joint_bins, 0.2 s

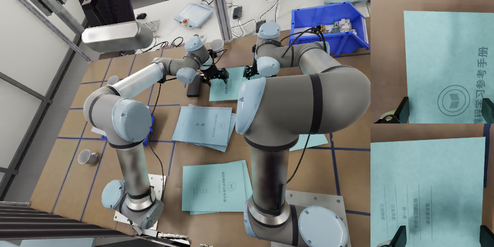R joints 91 -60 94 -125 -82 0, 641 -195 59, 0 15 -99, 1 -99 -15, 88. L joints -106 -128 -83 -57 82 -17, 639 9 60, 1 -16 -99, 1 -99 16, 88. Camera 4 -215 927, 39 37 -84, 15 -93 -34

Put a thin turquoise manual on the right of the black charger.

129 132 123 130 128 130 255 130 126 131 127 128 130 254
